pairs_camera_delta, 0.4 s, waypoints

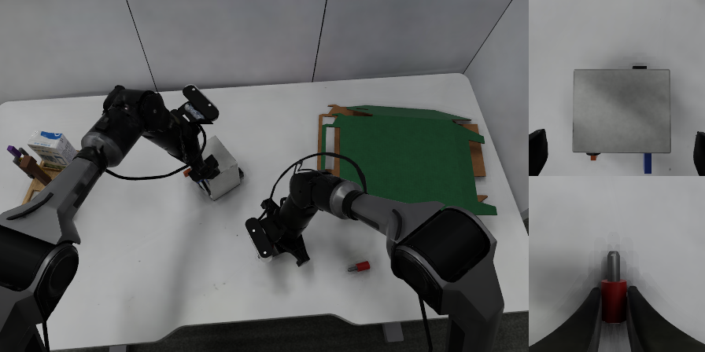R 18 147 854, -30 57 76, -49 -78 39, 15. L -128 -44 812, 28 25 93, 59 72 -37, 99. Camera 845, 0 -45 -89

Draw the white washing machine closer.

R: position x=+24 y=-11 z=-24 rotation rx=-0.4 ry=+1.1 rz=+0.8 grip=-15 | L: position x=+0 y=+0 z=+0 grip=+1
